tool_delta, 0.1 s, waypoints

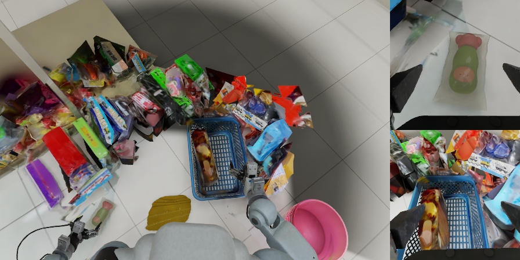R 224 1130 329, -9 56 82, 100 1 10, 101. L -501 1414 97, 21 71 68, 96 0 -29, 101. Camera 1519, 1 92 38, 100 -1 0

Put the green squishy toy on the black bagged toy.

L481506566501500500500
